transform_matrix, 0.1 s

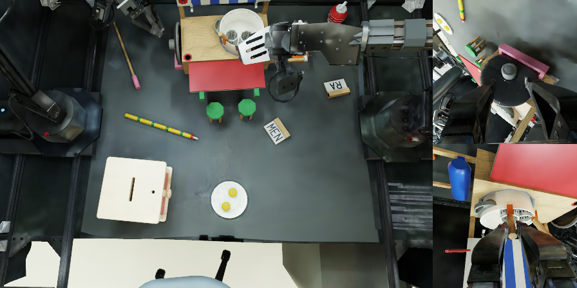R 163 -55 192, 48 23 -85, -41 91 2, 10. L 235 196 127, -52 -54 -66, 77 5 -64, 39. Camera -239 26 818, 22 1 -97, 2 -100 -1
right matrix: -0.774 -0.415 0.479 0.163 -0.343 0.910 0.233 -0.055 -0.533 0.016 -0.846 0.192; gripper: 0.010
left matrix: -0.373 0.769 -0.519 0.235 0.843 0.046 -0.537 0.196 -0.389 -0.638 -0.665 0.127; gripper: 0.039

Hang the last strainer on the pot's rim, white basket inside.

right matrix: -0.775 -0.415 0.477 0.163 -0.353 0.910 0.219 -0.056 -0.524 0.001 -0.851 0.185; gripper: 0.000
left matrix: -0.372 0.769 -0.520 0.235 0.843 0.045 -0.536 0.196 -0.389 -0.638 -0.665 0.127
